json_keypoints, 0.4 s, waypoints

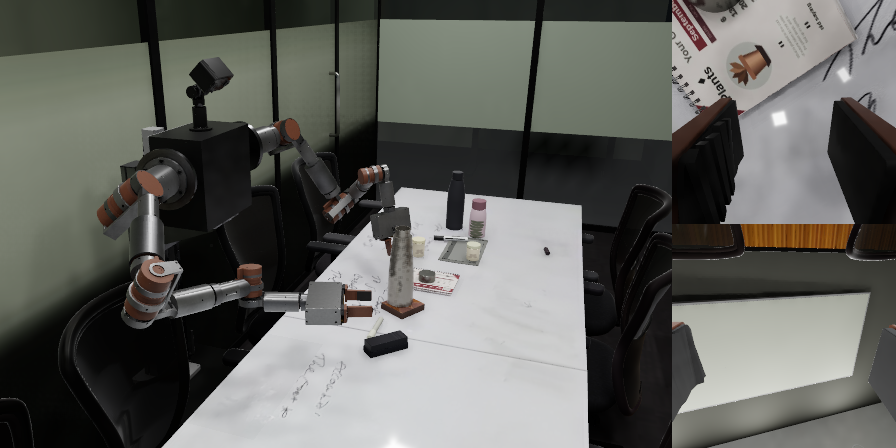R 600 -335 250, 95 31 0, -31 95 1, 72. L 491 359 102, 19 -9 -98, -56 -83 -3, 37. Camera 987 -1615 943, -32 88 -34, 94 34 0
{"right": {"points": [485.5, -372.4, 250.0, 613.8, -379.1, 249.8, 585.4, -291.6, 250.4]}, "left": {"points": [467.5, 369.7, 219.4, 474.9, 335.1, 101.3, 506.8, 382.2, 103.2]}}

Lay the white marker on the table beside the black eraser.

{"right": {"points": [484.8, -370.5, 249.1, 613.1, -376.9, 248.9, 584.5, -289.4, 249.5]}, "left": {"points": [502.3, 510.0, 224.7, 524.0, 480.1, 107.0, 534.5, 536.3, 108.6]}}
